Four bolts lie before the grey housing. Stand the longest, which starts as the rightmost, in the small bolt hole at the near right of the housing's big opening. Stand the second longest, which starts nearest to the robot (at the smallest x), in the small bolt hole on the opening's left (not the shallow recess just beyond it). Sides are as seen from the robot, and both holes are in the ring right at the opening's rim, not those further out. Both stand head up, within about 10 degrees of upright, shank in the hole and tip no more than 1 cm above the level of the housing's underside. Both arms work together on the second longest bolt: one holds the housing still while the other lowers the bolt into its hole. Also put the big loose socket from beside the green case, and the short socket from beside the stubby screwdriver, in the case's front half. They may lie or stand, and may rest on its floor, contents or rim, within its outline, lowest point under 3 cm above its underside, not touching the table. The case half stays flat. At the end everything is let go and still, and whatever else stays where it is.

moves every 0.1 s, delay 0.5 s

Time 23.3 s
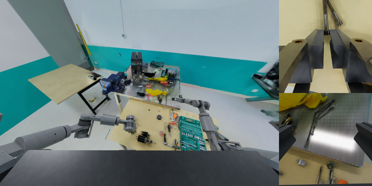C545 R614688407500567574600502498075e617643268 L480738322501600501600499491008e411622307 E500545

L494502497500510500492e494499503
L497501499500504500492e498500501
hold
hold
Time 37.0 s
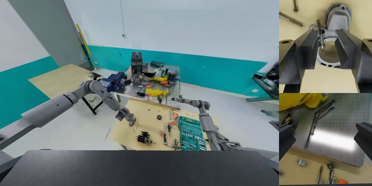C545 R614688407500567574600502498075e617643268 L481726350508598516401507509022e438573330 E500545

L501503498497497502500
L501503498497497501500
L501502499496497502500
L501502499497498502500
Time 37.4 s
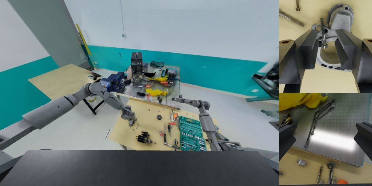C545 R614688407500567574600502498075e617643268 L481727351503599511400503504022e437577329 E500545

L501501497
hold
Le496503501
Le496503501
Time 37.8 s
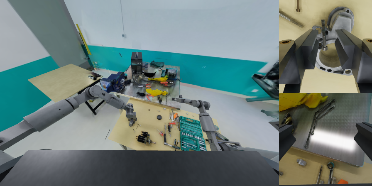C545 R614688407500567574600502498075e617643268 L481728351500600506400500500022e436581328 E500545

hold
hold
hold
hold
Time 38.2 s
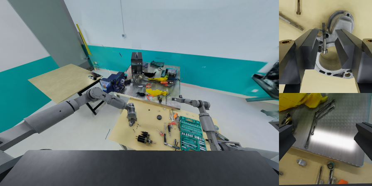C545 R614688407500567574600502498075e617643268 L482728350499600505400499499022e436584327 E500545

L500501501
L500503502
L500503502
L500503501
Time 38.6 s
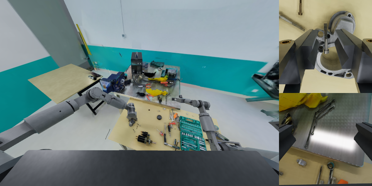C545 R614688407500567574600502498075e617643268 L482728350499600505400499499022e436584327 E500545

L501503501
L501503501
L500502501
L500502501
L500503500
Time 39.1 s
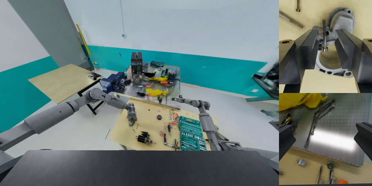C545 R614688407500567574600502498075e617643268 L481729351499600505400499499022e435585327 E500545

L500503500
L500503501
L500503501e495508498
L500503500e495507499
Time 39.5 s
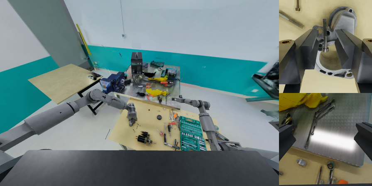C545 R614688407500567574600502498075e617643268 L482730352499600505400499499022e436587326 E500545

L499503499
L500502500
L500502500
L500502500
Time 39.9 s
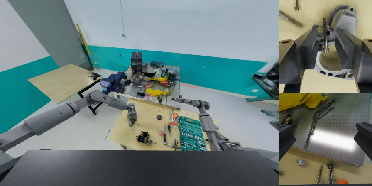C545 R614688407500567574600502498075e617643268 L482731351499600505400499499022e435588325 E500545

L500500500
hold
hold
hold
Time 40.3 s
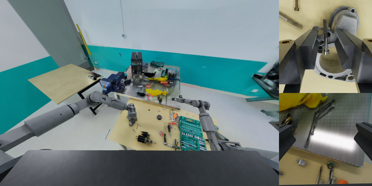C545 R614688407500567574600502498075e617643268 L482732352499600505400499499022e435590325 E500545

hold
L500501499
L501501498
L501500497
L501500497
hold
L500502499
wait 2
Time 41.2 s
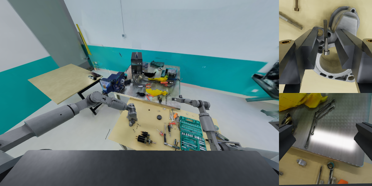C545 R614688407500567574600502498075e617643268 L482732351499600505400499499023e435590325 E500545

hold
hold
L499499499
L499499498
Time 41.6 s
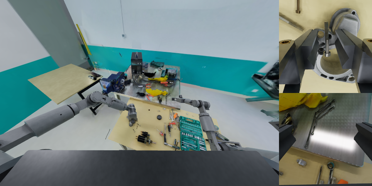C545 R614688407500567574600502498075e617643268 L482732351499600505400499499024e435590325 E500545

L500499498502499500500
L500500498503499500500
L500500497503500500500
L500500498503499500500
L500501499
Le495505500
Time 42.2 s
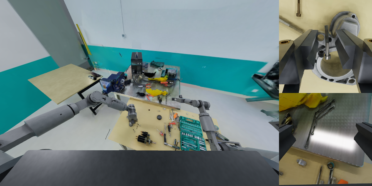C545 R614688407500567574600502498075e617643268 L482732349499600506400499497024e435589325 E500545

Le495505500
L499502500
hold
hold
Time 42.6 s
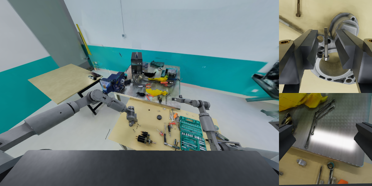C545 R614688407500567574600502498075e617643268 L482732349499600509400499496024e436587326 E500545

hold
hold
L500499500500501500476
L500499500500501500476
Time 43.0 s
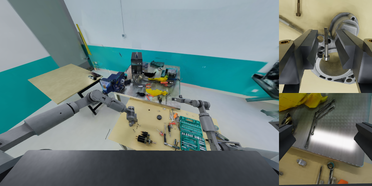C545 R614688407500567574600502498075e617643268 L482732349499600510400499496024e435588326 E500545

L502498500500501499485
L500498500
hold
hold
hold
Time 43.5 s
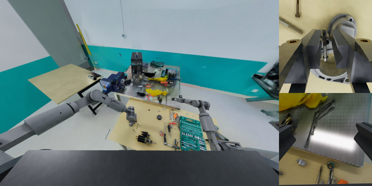C545 R614688407500567574600502498075e617643268 L482732349499600510400499497004e435587326 E500545

hold
L500493500
L500486500
L500483501
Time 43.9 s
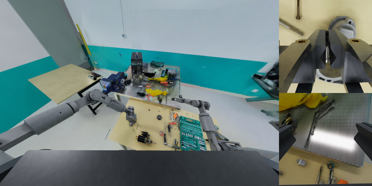C545 R614688407500567574600502498075e617643268 L482731348499600509400499497004e435586327 E500545

L500483501
L500490501
L500497501
hold
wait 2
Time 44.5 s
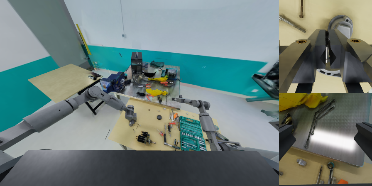C545 R614688407500567574600502498075e617643268 L482725348499600509400500497004e434582329 E500545

L501500499500499500496e500501500
L502501496499496500496e499504499
L504503490498493499496e496508499
L506505486498490498496e493512498
L508506483498487498496e492515497
L508506481497484497496e490518496
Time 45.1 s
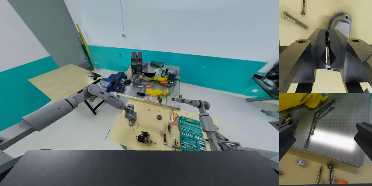C545 R614688407500567574600502498075e617643268 L482724348499600510400499497004e434580330 E500545

L507507480497482497496e487521496
L506507481497479498496e486524494
L505507482496477498496e486525492
L502506485496475498496e483526492
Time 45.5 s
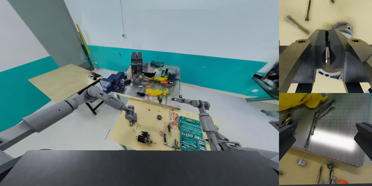C545 R614688407500567574600502498075e617643268 L484726343500600507402501482004e431585329 E500545

L498507488497472499496e482527490
L495508491497471499496e481528488
L491508494497470500496e480527487
L485508497498469501496e480526486
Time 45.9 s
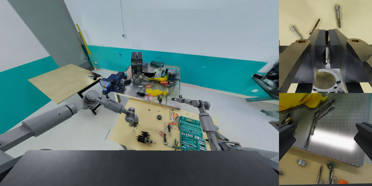C545 R614688407500567574600502498075e617643268 L488728335503600503412504452004e426594327 E500545

L481509498498469501496e479526485
L476511500498469502496e479525484
L473511501499470503496e481523483
L471511500499471504496e482520484
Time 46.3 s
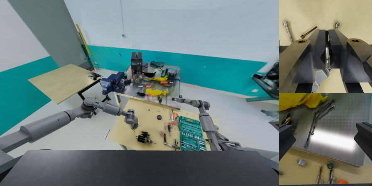C545 R614688407500567574600502498075e617643268 L486731332504600500442502419004e418605322 E500545

L470511500499473504496e484518484
L470510500499477504496e485516485
L472509499500480504496e486513487
L477508499500483503496e489510489
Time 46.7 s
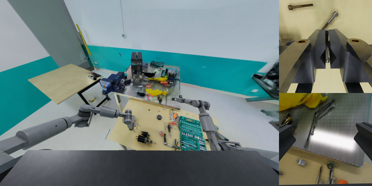C545 R614688407500567574600502498075e617643268 L478734332502600499485500401004e410615316 E500545

L482506499500488502496e492508492
L489503500500493501496e495504495
L495501500e499502498
hold
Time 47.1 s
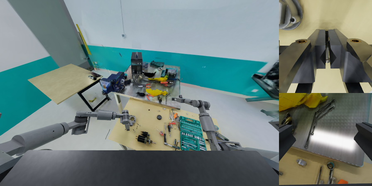C545 R614688407500567574600502498075e617643268 L466738333496600498522499402004e404621310 E500545

hold
hold
hold
L500500500500500501521
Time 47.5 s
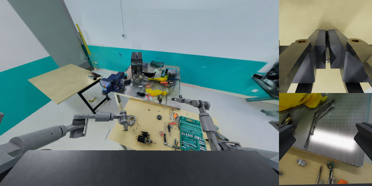C545 R614688407500567574600502498075e617643268 L461740333495600498532500405004e401624308 E500545

L500500500500500501521
L501499499500500500518
hold
L500496500
L500492501
L499494500501500497500
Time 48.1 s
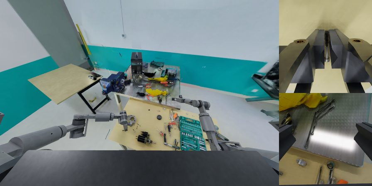C545 R614688407500567574600502498075e617643268 L461740333494600498533500406020e401624308 E500545

L499497500502500495500
L497498499503500491500
L497496498505500487500
L493496498505500485500
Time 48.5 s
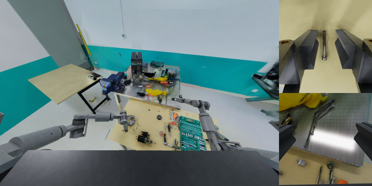C545 R614688407500567574600502498075e617643268 L461738332494600497533499405023e399624308 E500545

L494496498505500484500
L494497499506500484500
L494497498506500485500
L494498497505500486500
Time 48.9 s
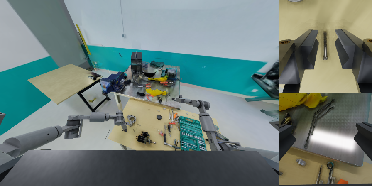C545 R614688407500567574600502498075e617643268 L461736332508600503532500405023e386625305 E500545

L495500497504500488500
L495501498503499490500
L497501498503500491500
L497501498503500492500
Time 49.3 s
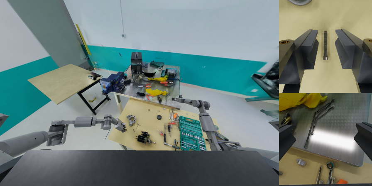C545 R614688407500567574600502498075e617643268 L459734332532594511532500405023e366627296 E500545

L497502498503500493500
L497502498503500493500
L498501499501500495500
L497501499501500495500
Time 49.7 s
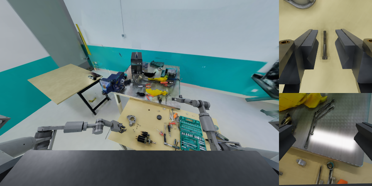C545 R614688407500567574600502498075e617643268 L458734331547587515532499405023e355627288 E500545

L498501500503500493500
L497502498503500493500
L498502498502500493500
L498502499502500494500
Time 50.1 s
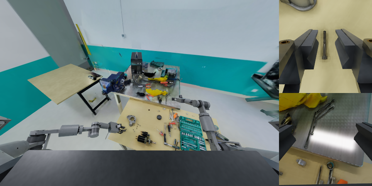C545 R614688407500567574600502498075e617643268 L457735331555582518533499406023e350626283 E500545

L498501498502500495500
L499501498501500497500
hold
hold
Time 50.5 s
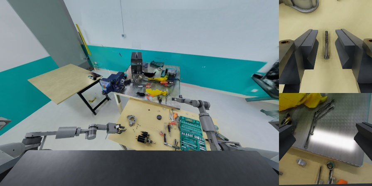C545 R614688407500567574600502498075e617643268 L457734332563574522533500405023e348626280 E500545

hold
hold
L500501500
L499502499
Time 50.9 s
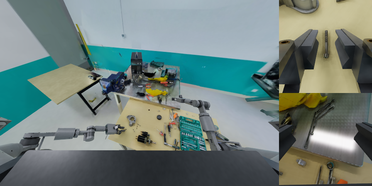C545 R614688407500567574600502498075e617643268 L456735331567571523533500406023e347625280 E500545

L499503499
L499503500
L499503500500501500500
L499503500
L499503501
L499503500
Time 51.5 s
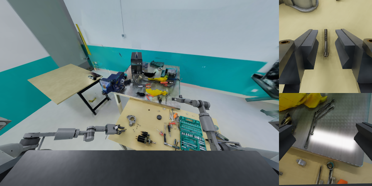C545 R614688407500567574600502498075e617643268 L456736331567571523533500406023e347625280 E500545

L499502500
L500502501e501498506
L500503500500501500500e502498507
L500503500
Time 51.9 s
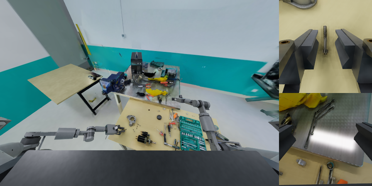C545 R614688407500567574600502498075e617643268 L455737331567571522532500405023e347625281 E500545

L500503501
L500503500
L500503500
L500500500
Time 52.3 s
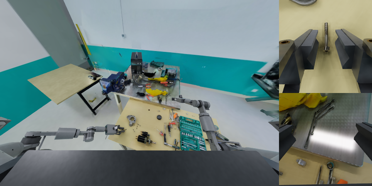C545 R614688407500567574600502498075e617643268 L455738330567571522531500405023e347625282 E500545

L500500500
hold
hold
L500500500500500500476
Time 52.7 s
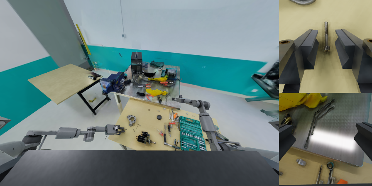C545 R613688407500567574600502498075e617643268 L455739331567570522531500405024e348625282 E500545

L500500500500500500476
L500501500500500500486
hold
hold
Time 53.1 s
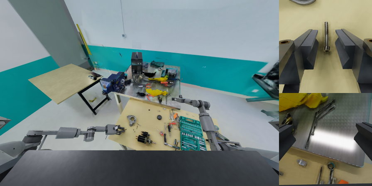C545 R614688407500567574600502498075e617643268 L455739331567571522531500405024e348625283 E500545

hold
L499490501
L500479501
L499465500
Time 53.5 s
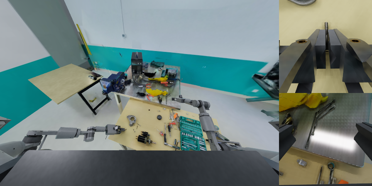C545 R614688407500567574600502498075e617643268 L455739331568570522531500405004e348625283 E500545

L499455500
L498453501
L498452501
L499462500
L499473500
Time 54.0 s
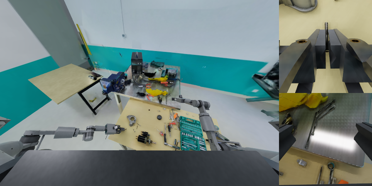C545 R614688407500567574600502498075e617643268 L456730330568571522531500405004e343622282 E500545

L499487500
L499497501
hold
hold
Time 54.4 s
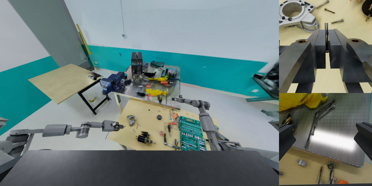C545 R614688407500567574600502498075e617643268 L455711331567571522531500405004e336616281 E500545

hold
L502501499501502501496e501500502
L506505497506508504496e505501507
L510509496512515507496e510502515
